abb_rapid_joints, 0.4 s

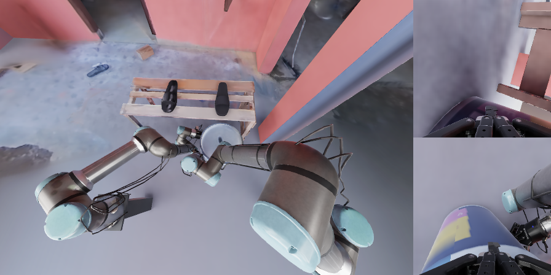R joints 146 -41 101 -155 -112 112, 326 48 298, 35 -14 -93, 80 56 22, 0. L joints 51 20 44 -202 -137 107, 558 -32 48, -7 -89 -45, 24 -46 85, 0. Camera 104 4 1178, 38 1 -92, 1 -100 -1
T_ROB_R: MoveAbsJ [146.1,-41.1,101.4,-155.2,-111.6,112.3], vmax, fine, tool0;
T_ROB_R: g_MoveTo 0.2;
T_ROB_L: MoveAbsJ [51.1,20.3,44.2,-202.2,-137.4,107.4], vmax, fine, tool0;
T_ROB_L: g_MoveTo 0.0;

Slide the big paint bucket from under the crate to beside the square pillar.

T_ROB_R: MoveAbsJ [145.6,-41.7,102.1,-155.5,-111.4,111.7], vmax, fine, tool0;
T_ROB_R: g_MoveTo 0.0;
T_ROB_L: g_MoveTo 0.1;
